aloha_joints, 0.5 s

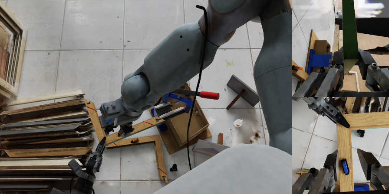R joints 33 69 -111 101 82 -23 -2, 379 -18 211, 5 29 -96, 99 -13 1, 33. L joints 68 -64 4 -63 -92 20 49, 385 37 164, 63 -78 0, 0 -1 100, 20. Camera 105 27 1190, 32 -18 -93, -50 -87 0
[1.189, -1.124, 0.077, -1.094, -1.600, 0.352, 0.863, 0.20, 0.577, 1.210, -1.931, 1.755, 1.435, -0.403, -0.033, 0.32]

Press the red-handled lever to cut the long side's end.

[1.190, -1.124, 0.077, -1.094, -1.601, 0.351, 0.863, 0.00, 0.716, 0.903, -2.007, 1.976, 1.386, -0.306, 0.007, 0.00]
